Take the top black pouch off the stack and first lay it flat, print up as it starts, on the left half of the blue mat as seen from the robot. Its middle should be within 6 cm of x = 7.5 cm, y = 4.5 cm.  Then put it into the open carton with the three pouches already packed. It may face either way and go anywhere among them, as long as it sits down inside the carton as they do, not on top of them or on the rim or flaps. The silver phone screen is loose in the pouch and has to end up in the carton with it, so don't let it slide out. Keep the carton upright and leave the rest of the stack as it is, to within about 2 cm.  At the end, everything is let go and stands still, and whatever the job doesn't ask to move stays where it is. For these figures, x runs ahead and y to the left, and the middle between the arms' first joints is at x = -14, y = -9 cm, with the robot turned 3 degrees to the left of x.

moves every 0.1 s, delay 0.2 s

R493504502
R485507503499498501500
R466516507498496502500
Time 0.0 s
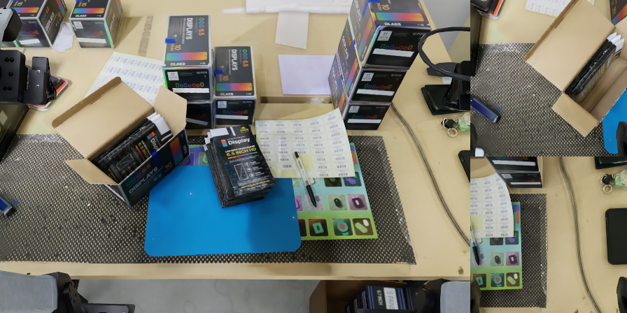C555 R594606351498588547600502501098 L417605355497587549600502503098

R452522509498496502500
R441528511498496503500
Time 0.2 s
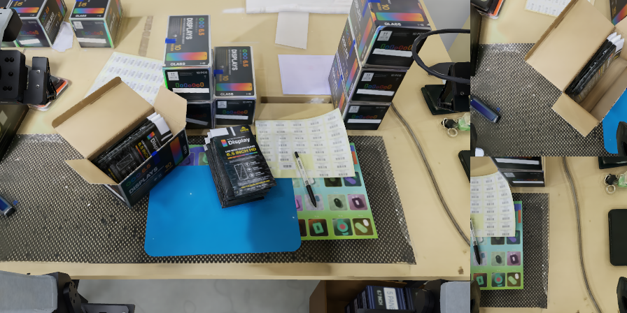C555 R591607352497589546600502504098 L417605355497587549600502503098

R439528513499497503500
R439526515500499504500
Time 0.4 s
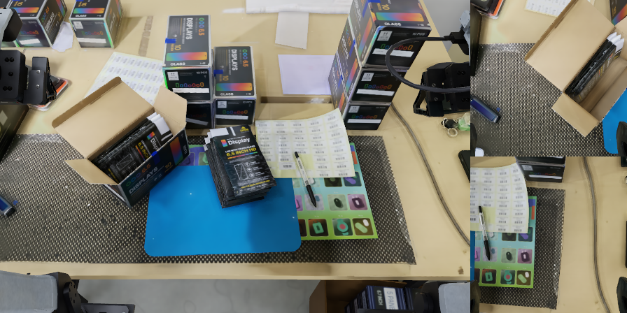C555 R582612353493590543599503510098 L417605355497587549600502503098

R439527518500500504500
R437531520499500504500
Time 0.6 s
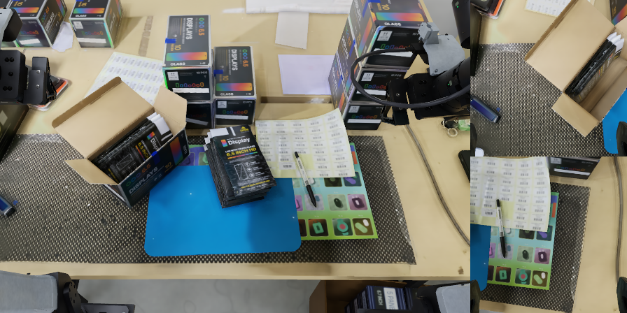C555 R571617354489591540599505516098 L417605355497587549600502503098

R436534520498500504500
R436534520498499504500
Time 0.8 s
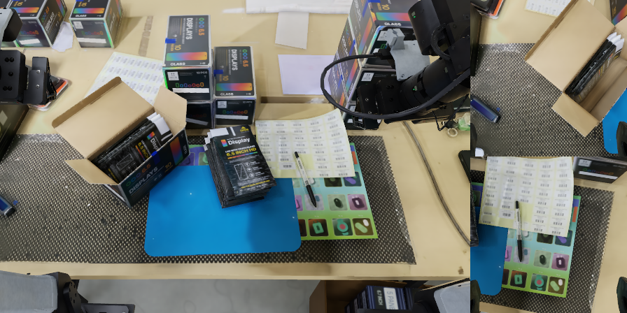C555 R557623356485591538598507521098 L417605355497587549600502503098

R435533520498499504500
R435533520498498504500
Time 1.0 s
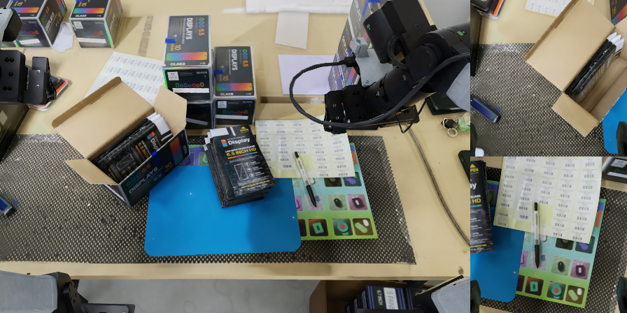C555 R546629358483592536597509524098 L417605355497587549600502503098

R433532519498498504500
R433528520500497505500
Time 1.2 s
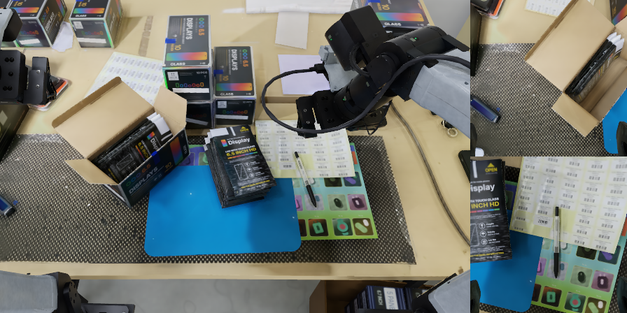C555 R536636360481593532596510527098 L417605355497587549600502503098

R432523522501497506500
R439523522500497505500
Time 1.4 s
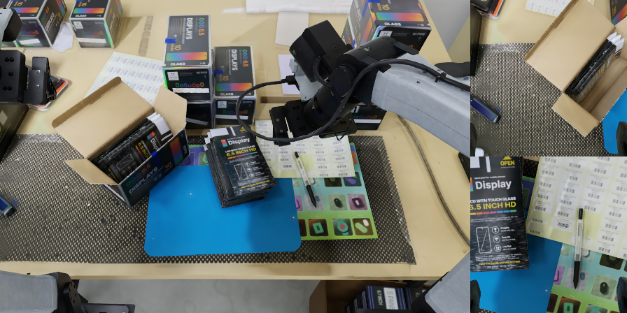C555 R529641361481594529595511529098 L417605355497587549600502503098

R446526520498498504500
R460529516496499501500
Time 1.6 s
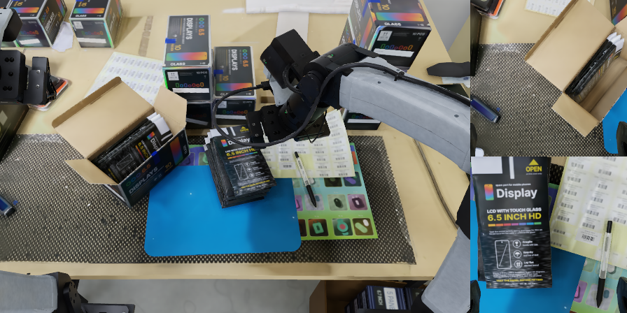C555 R516648364478594528594512532098 L417605355497587549600502503098

R471531512494500499500
R481524508495501499500
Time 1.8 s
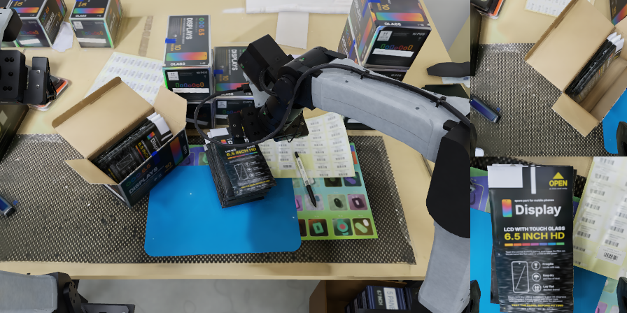C555 R511652366478594526594512533098 L417605355497587549600502503098

R487517505496501499500
R492507501
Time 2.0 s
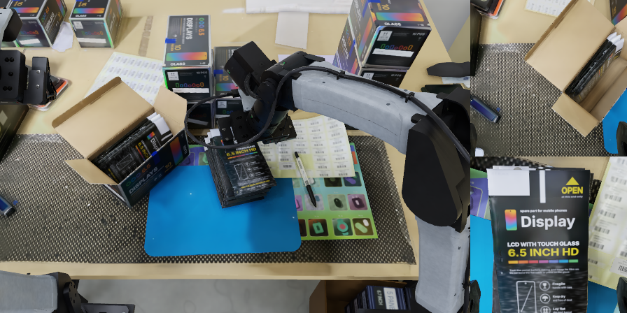C555 R507659369480595523594511533098 L417605355497587549600502503098

R492500500
R493499498
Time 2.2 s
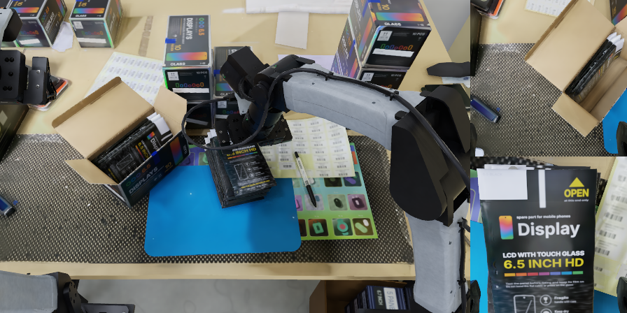C555 R506661369481596522594511532098 L417605355497587549600502503098

R494500498
R494500498
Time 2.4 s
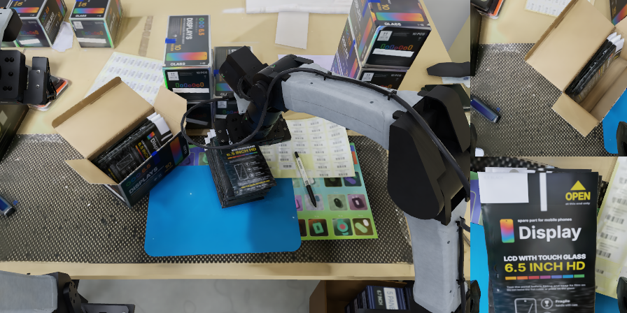C555 R506661370481596523594511532098 L417605355497587549600502503098

R494500498
R495500497
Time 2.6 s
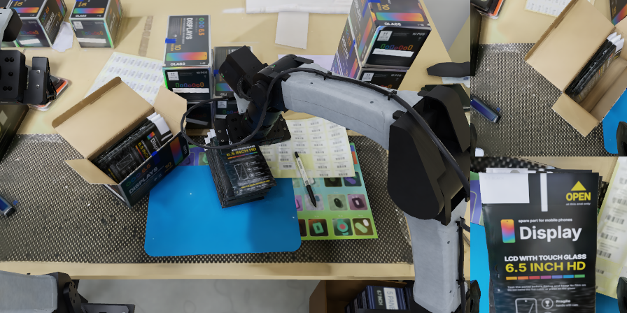C555 R506660370481596523594511532098 L417605355497587549600502503098

R498502496
R501503496
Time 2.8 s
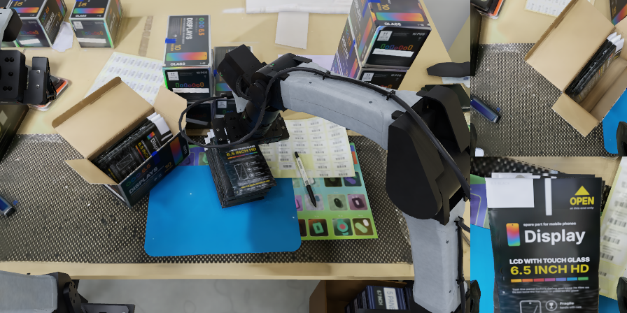C555 R505660370480595523594512532098 L417605355497587549600502503098

R502502497
R502501498
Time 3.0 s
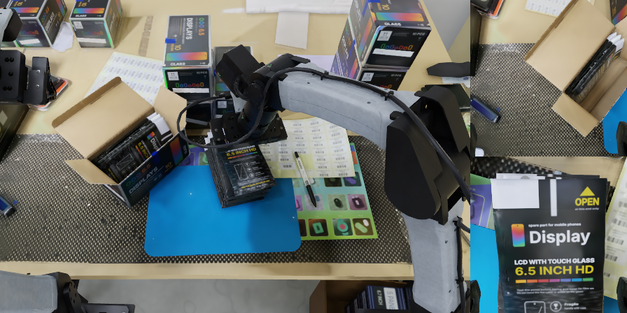C555 R504660370480595523594512532098 L417605355497587549600502503098

R502501498
hold
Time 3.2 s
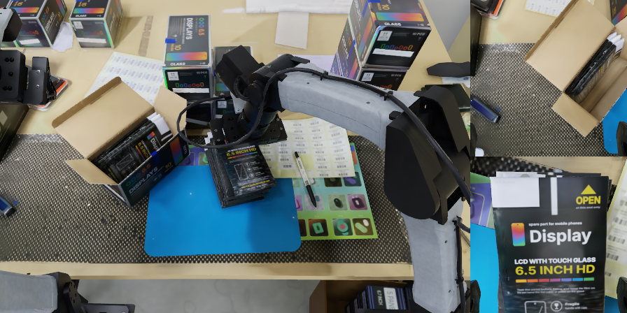C555 R504660370480595522594512532098 L417605355497587549600502503098

hold
hold
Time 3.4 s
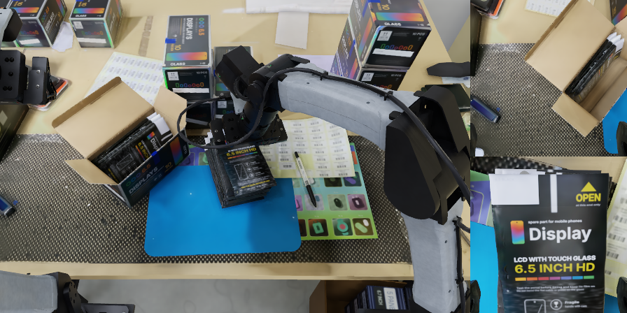C555 R504660369480596522594512532098 L417605355497587549600502503098

R501505498498500499500
R501510496496500498500
R501510496497500498500
R501511497497501498500
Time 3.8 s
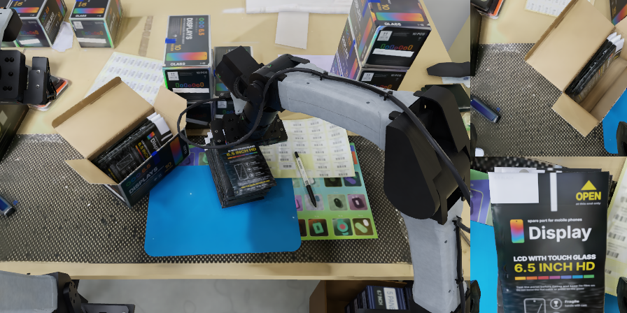C555 R504661369481596521594512532098 L417605355497587549600502503098

R501509498498500498500
R501509498
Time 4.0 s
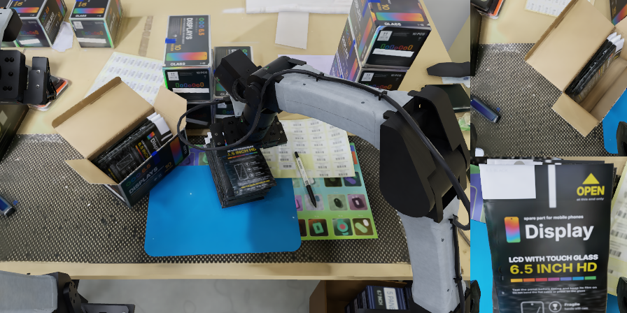C555 R504663369482597519594511531098 L417605355497587549600502503098

R501510498498500498500
R501509498
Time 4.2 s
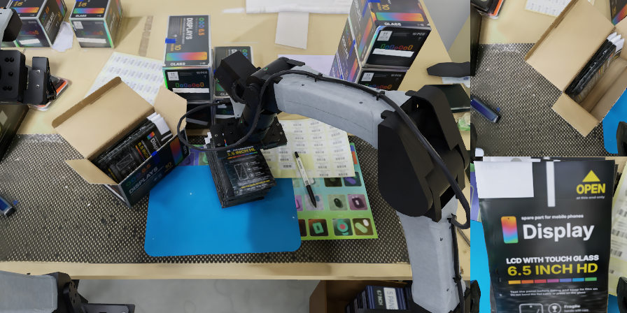C555 R505664368483597518594511531098 L417605355497587549600502503098

R500508498
R501509498498500498500
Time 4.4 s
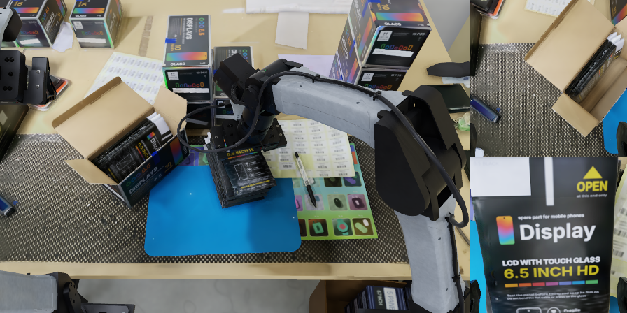C555 R505665368483597518594511531098 L417605355497587549600502503098

R501511498
R501510498
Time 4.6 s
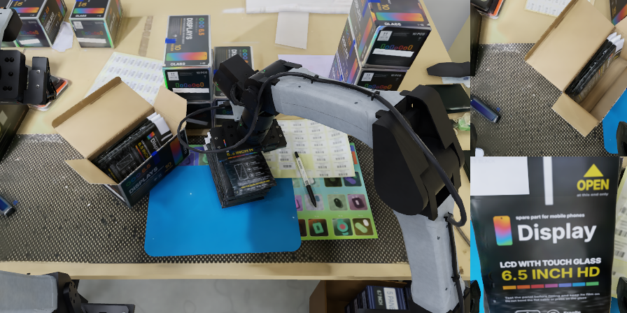C555 R505666368484597517595510531098 L417605355497587549600502503098

R500505498
R500502499
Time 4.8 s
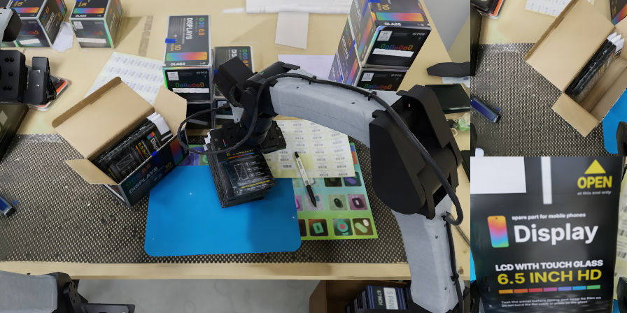C555 R505668368485598516595510531098 L417605355497587549600502503098

R500502499
R500502499
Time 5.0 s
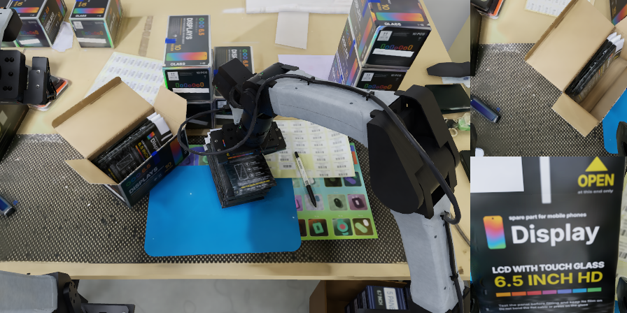C555 R505668368485598516595510531098 L417605355497587549600502503098

hold
R500502499
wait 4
R501502499
R501502499
R501502499
R501502499499500499495
R501501499499500499495
R501501499499500500490
R501500500500500500490
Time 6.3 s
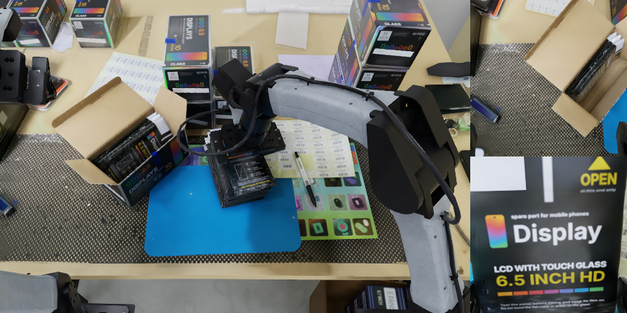C555 R505668368485598516595510531096 L417605355497587549600502503098

R501500500500500500490
R501500500500500500495
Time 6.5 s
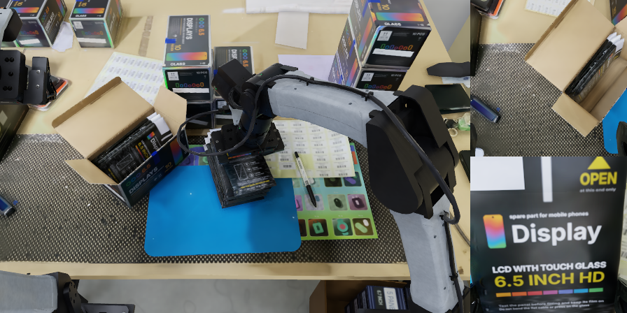C555 R505668368485598516595510531092 L417605355497587549600502503098

R501500500500500500495
R500496500501500500495
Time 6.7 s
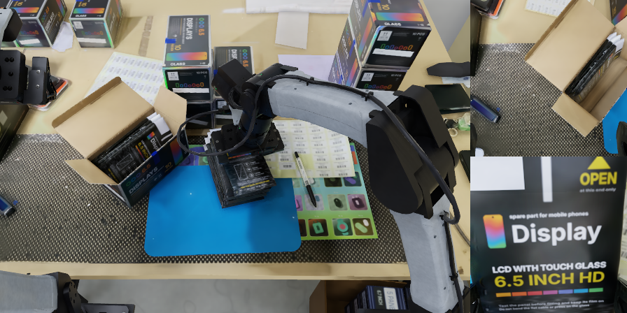C555 R505668368485598516595510531092 L417605355497587549600502503098

R500492501501500501505
R498483499503500503500
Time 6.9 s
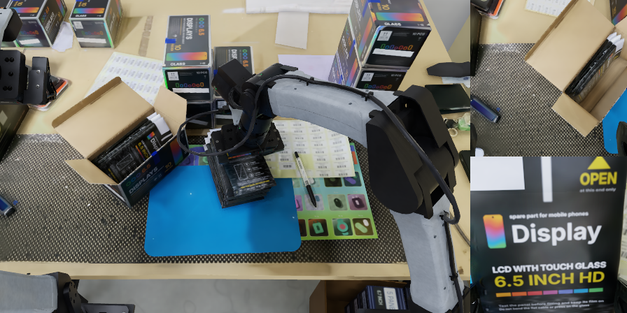C555 R505668368485598516595510531092 L417605355497587549600502503098

R495475498504501504500
R487472489505502504500
R480469481505504504500
R472470471504505504500
R470472468503506504500
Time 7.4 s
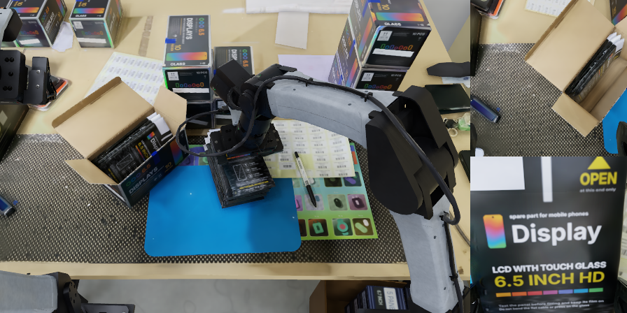C555 R503668366485598516595510530092 L417605355497587549600502503098

R480474477503507503500
R483476479503509502500
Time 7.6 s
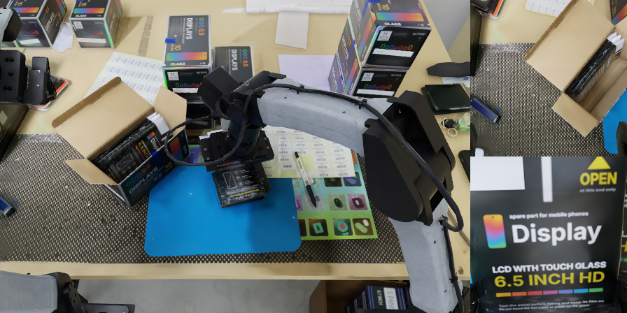C555 R498667360484598515595511530092 L417605355497587549600502503098

R480477477503510502500
R481477479502508502500
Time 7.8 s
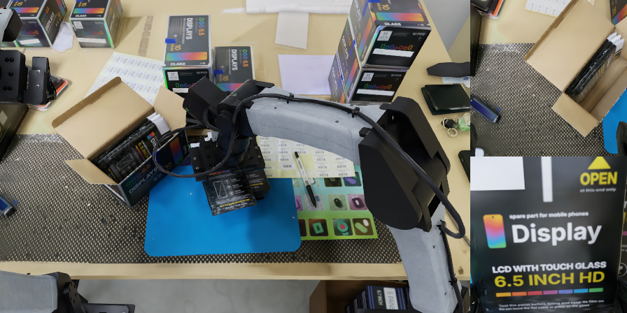C555 R494667355485598516596510527092 L417605355497587549600502503098

R475478474502507503500
R473479473501508503500
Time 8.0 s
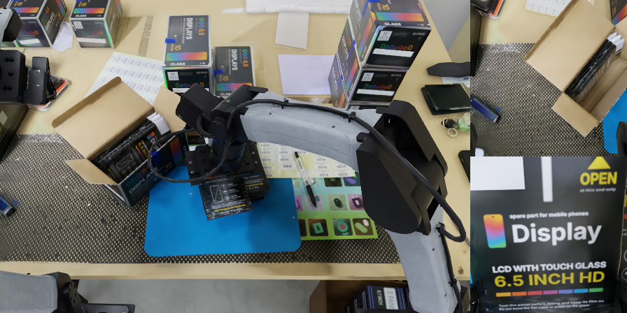C555 R492667352487598517597509524092 L417605355497587549600502503098

R478481482501508503500
R478487484502508501500
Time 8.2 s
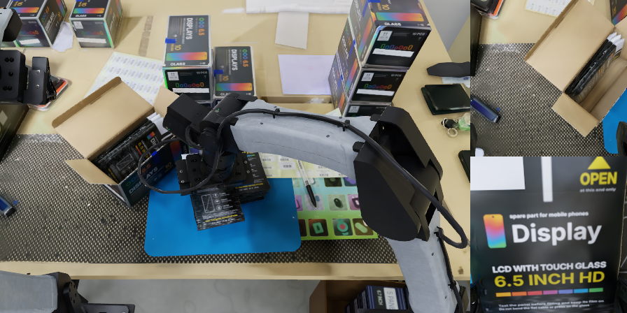C555 R488666346487598516597510523092 L417605355497587549600502503098

R480496485502508499500
R484507489503507497500
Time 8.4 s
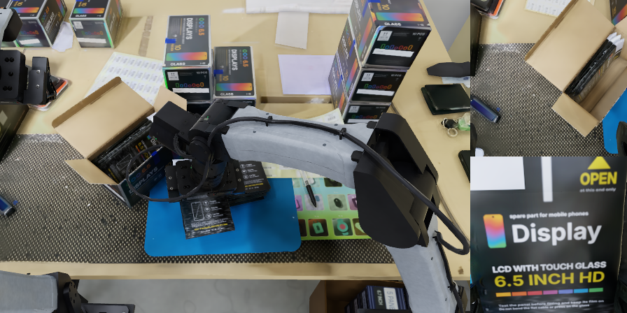C555 R483663341485598516597512520092 L417605355497587549600502503098

R487514493503506496500
R492516502505505496500
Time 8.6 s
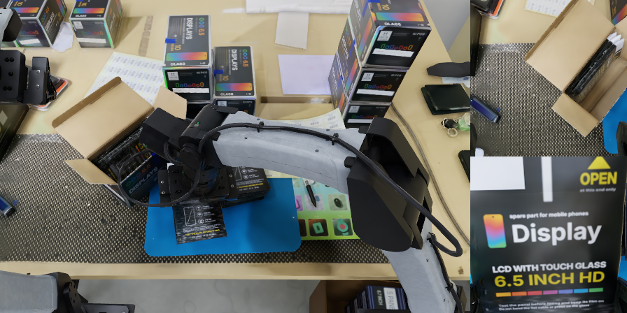C555 R480666337487598515598510518092 L417605355497587549600502503098

R493517510506504496500
R494513513506503497500
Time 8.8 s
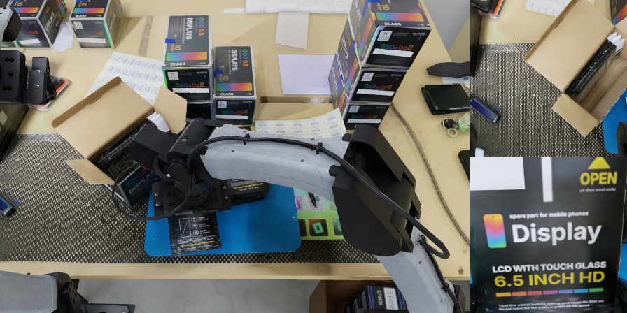C555 R479670335490598515598508517092 L417605355497587549600502503098

R492509512506502499500
R491504511505501500500
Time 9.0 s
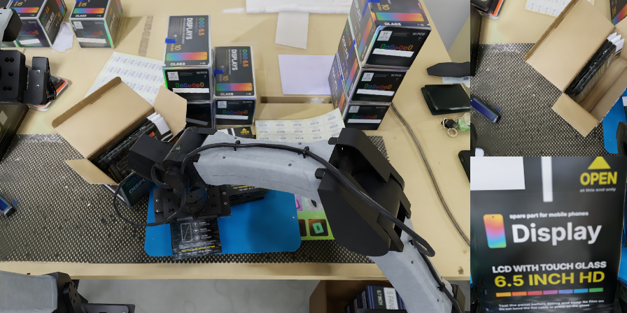C555 R480674335495599515599503515092 L417605355497587549600502503098

R491501510505501501500
R491499510505501501500
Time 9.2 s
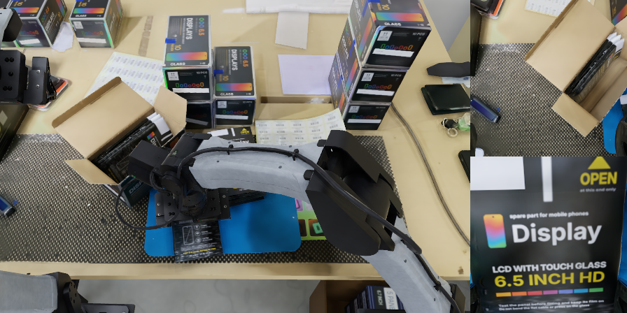C555 R480678335497599515599500514092 L417605355497587549600502503098

R492497509505501501500
R493497509504500501500
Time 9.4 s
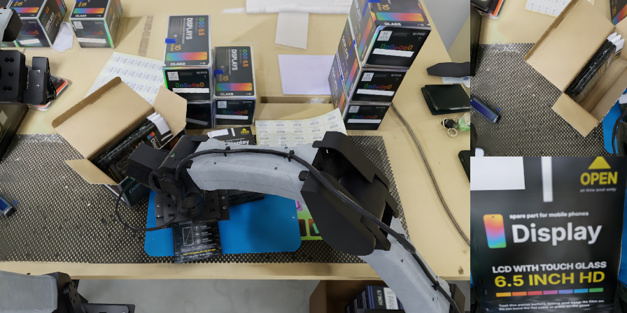C555 R480679336498599515599500514092 L417605355497587549600502503098

R494496508504500501500
R494496507503500501514
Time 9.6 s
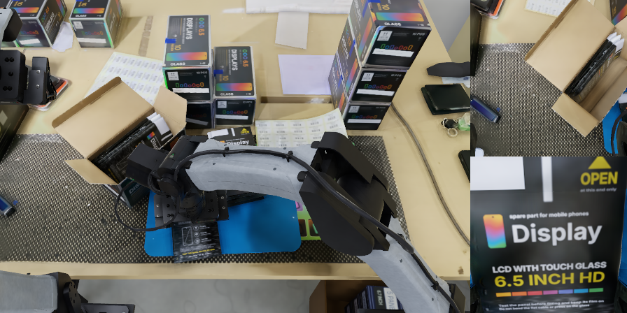C555 R479679336498599516599500514092 L417605355497587549600502503098

R494496507503500501507
R494496507503500501505
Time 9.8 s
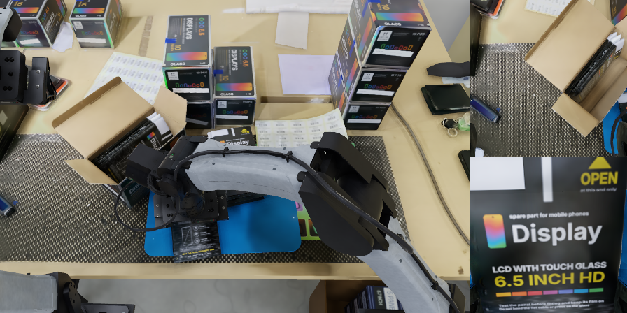C555 R479680336498599516599499514092 L417605355497587549600502503098

R496494506503500501500
R498495505
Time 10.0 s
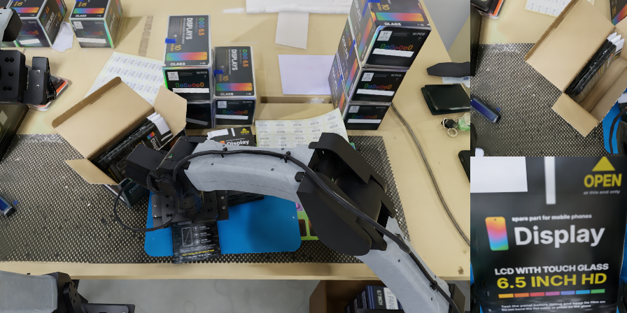C555 R479680336498599516599500514097 L417605355497587549600502503098

R499497503
R499495502502500501500
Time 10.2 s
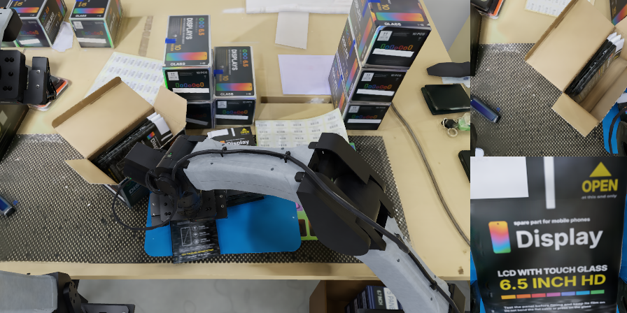C555 R478679337498598518599500514097 L417605355497587549600502503098

R498493501
R497490501501500502500
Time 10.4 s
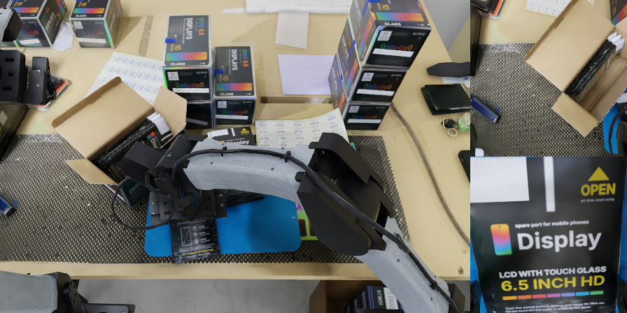C555 R478679338498598518599500514097 L417605355497587549600502503098

R496486501501500503500
R496485501501500504500
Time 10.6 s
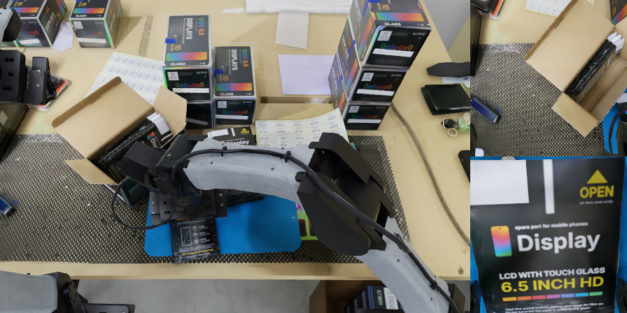C555 R478679338497598519599500514097 L417605355497587549600502503098

R497484501501500504500
R497484501501500503500
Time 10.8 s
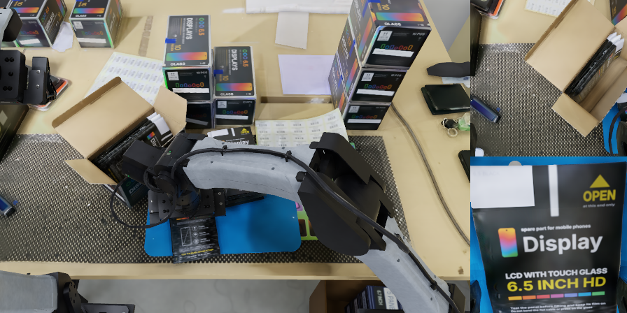C555 R477678338497598520599501514097 L417605355497587549600502503098

R498485501501500503500
R498485500501500503500
R500487499
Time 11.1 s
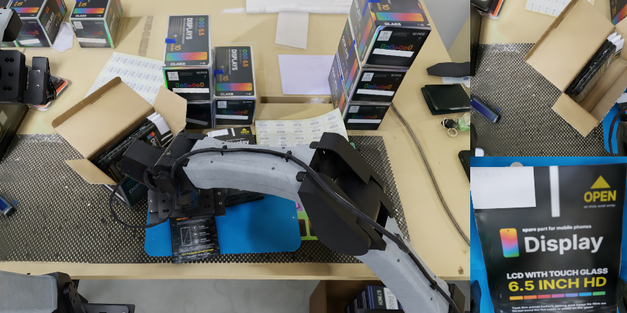C555 R477678338496598520599501514097 L417605355497587549600502503098

R500487499
R500487499
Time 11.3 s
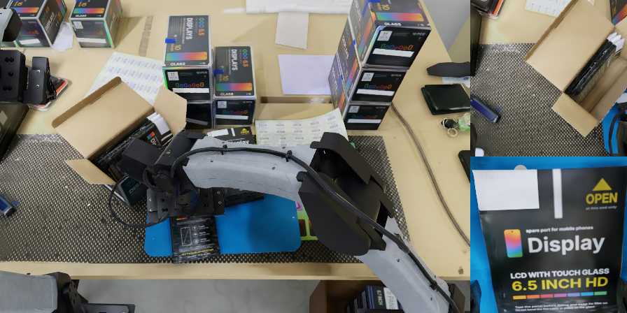C555 R476677339496598520599501514097 L417605355497587549600502503098

R500487500
R500487499
R500489499
R501494499
